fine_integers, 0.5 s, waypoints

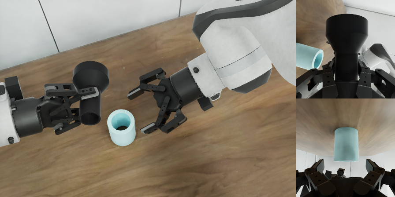R 485 -25 87, 0 91 -43, -100 0 -1, 85. L 513 68 159, -1 -99 -14, 23 -14 96, 42. Camera 154 73 827, 43 -16 -89, -35 -94 0
48506,-2529,8692,-15293,15178,9625,8461,51310,6802,15931,17066,1952,-1774,4163

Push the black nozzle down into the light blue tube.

48288,-4930,13306,-14791,14670,10230,8454,49655,4385,15714,16738,-1233,1077,156
